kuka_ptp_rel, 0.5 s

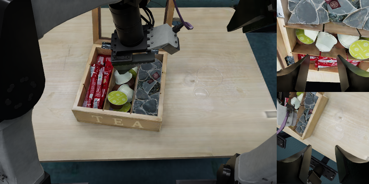R joints -21 95 102 -86 -37 -31, 303 -232 253, 36 50 -78, 32 -86 -40, 47. L joints -33 111 94 -67 6 60, 325 17 109, 4 -15 -99, -100 4 -5, 54. Camera -44 -5 557, 52 -3 -85, -3 -100 1

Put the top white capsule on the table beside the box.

R: GRIP(48.3)
L: PTP_REL {A1 -0.03, A2 0.28, A3 0.00, A4 -0.04, A5 0.10, A6 0.05}
L: GRIP(54.4)
